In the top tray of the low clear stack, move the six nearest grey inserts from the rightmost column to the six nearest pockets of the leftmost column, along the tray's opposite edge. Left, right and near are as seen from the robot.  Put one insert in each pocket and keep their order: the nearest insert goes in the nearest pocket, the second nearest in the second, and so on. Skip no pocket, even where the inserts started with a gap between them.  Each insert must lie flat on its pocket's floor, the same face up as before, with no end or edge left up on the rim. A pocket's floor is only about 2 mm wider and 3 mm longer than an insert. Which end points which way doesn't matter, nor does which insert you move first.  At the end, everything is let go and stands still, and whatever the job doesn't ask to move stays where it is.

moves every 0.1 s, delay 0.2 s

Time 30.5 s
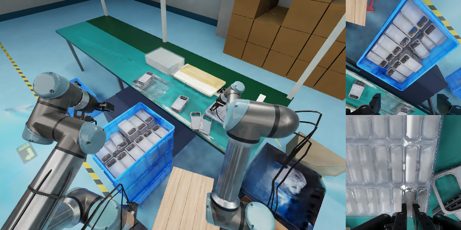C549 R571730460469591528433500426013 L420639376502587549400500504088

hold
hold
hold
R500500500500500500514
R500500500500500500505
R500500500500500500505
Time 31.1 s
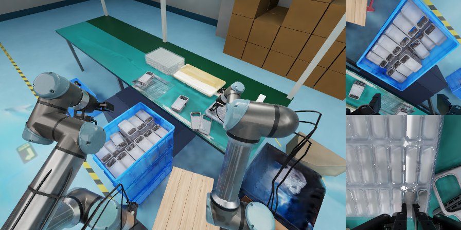C549 R571730460469591528433500426013 L420639376502587549400500504088

R500500500500500500505
hold
hold
hold
R500496500
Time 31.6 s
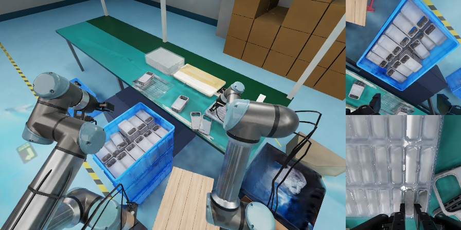C549 R571730460469591528433500426018 L420639376502587549400500504088

R500493500
R506489496
R512486492
R531484479
R548486466501500500500
R567489452
R581492442502500499500
R590495435
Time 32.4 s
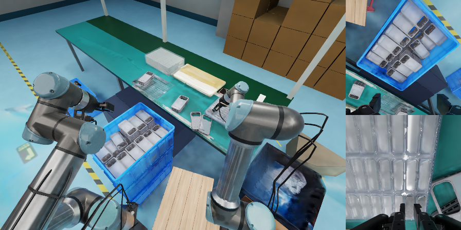C549 R579727454469591528433500426018 L420639376502587549400500504088

R594497431
R595498430502500499500
R595499430
R584501438
R573502446502500499500
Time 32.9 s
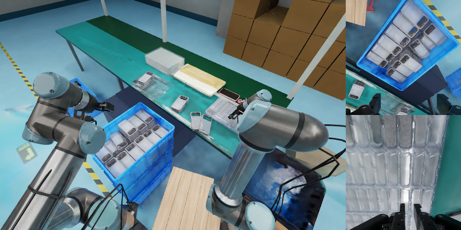C549 R606726433470591529433502426018 L420639376502587549400500504088

R552503461
R534504474
R520505485
R510505492
R505505496
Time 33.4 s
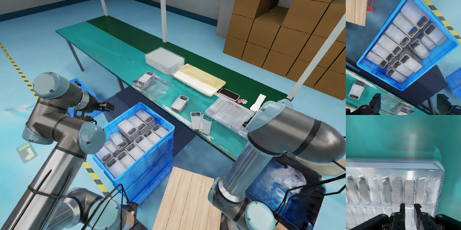C549 R623727419470590531433503426018 L420639376502587549400500504088

R503505498
R501505499
R501505500
R501504500
R501502500
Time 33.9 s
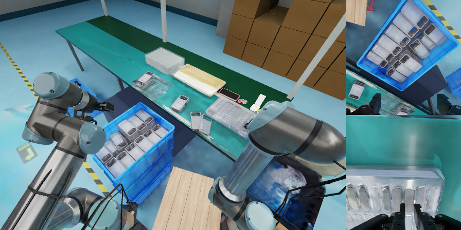C549 R624728418470590531433503426018 L420639376502587549400500504088

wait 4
R500502500
R500503500
R500504500
R500504500
R500504500
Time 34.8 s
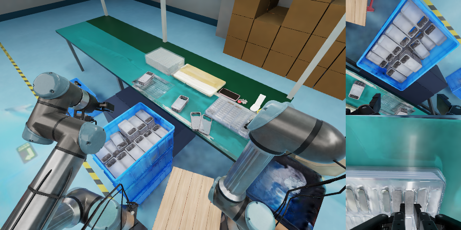C549 R624729418471590531433504426018 L420639376502587549400500504088

R500503500
R500503500
R500503500
R500502500
R500502500
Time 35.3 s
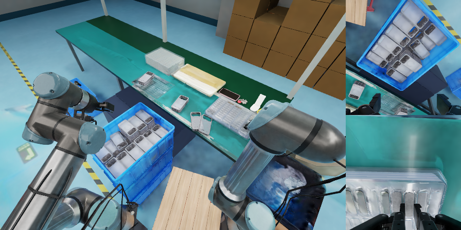C549 R624730418471590531433504426018 L420639376502587549400500504088

hold
hold
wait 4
R500501499499500500482
R500502499499500500482
R500502499499500500482
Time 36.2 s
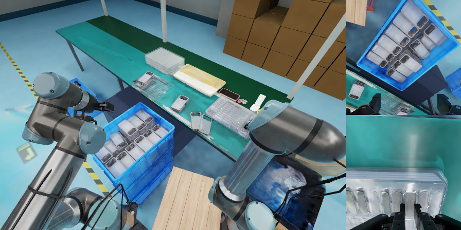C549 R624730419471590531433504426018 L420639376502587549400500504088

hold
R499501499499500500487
R500501499500500500487
R500501499500500500487
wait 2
R499497499
R499493499
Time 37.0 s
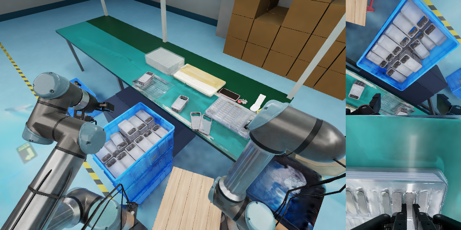C549 R624731419470590531433504426013 L420639376502587549400500504088

R494489504
R488486509
R472484525
R456485538499500500490
R438488553
R424492563498500501490
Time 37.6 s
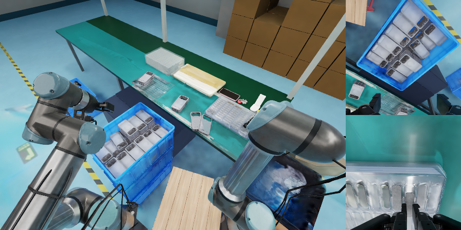C549 R620727422470590531433504426013 L420639376502587549400500504088

R415495570
R409497574
R408499575498500501490
R408500575
R418502567
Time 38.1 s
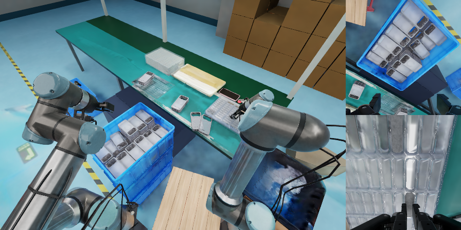C549 R598726442470591529433502426013 L420639376502587549400500504088

R428503558
R448505541
R465506527
R479508516
R488508508
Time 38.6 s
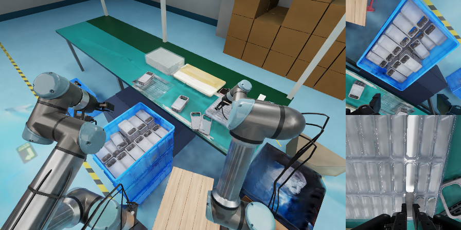C549 R578726461469591529433501426013 L420639376502587549400500504088

R494508505
R497508502
R498507502
R499506501
R499504500
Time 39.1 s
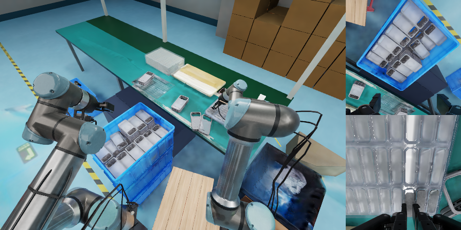C549 R575729463469591528433500426013 L420639376502587549400500504088

R499503500
R499502500
hold
hold
hold
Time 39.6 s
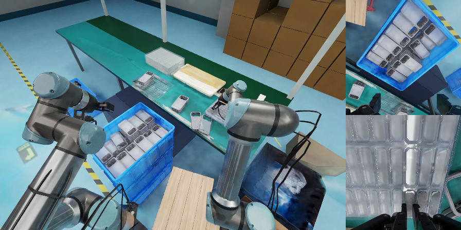C549 R575730463469591528433500426013 L420639376502587549400500504088

hold
R499500500500500501514
R499499500500500501505
R499499500500500501505
R500499500500500500505
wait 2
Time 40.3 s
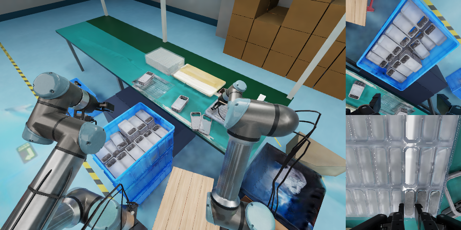C549 R575730463469591528433500426018 L420639376502587549400500504088

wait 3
R500496500
R500493500
R506489496
R512486492
R531486479
R548488466
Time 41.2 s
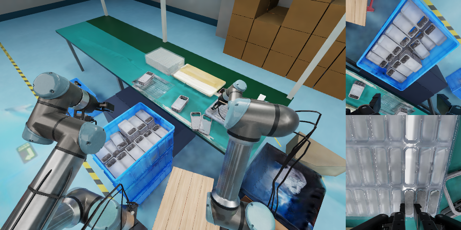C549 R575728463469591528433500426018 L420639376502587549400500504088

R567491452
R580494442501500500500
R589496435502500499500
R594498432
R595500430
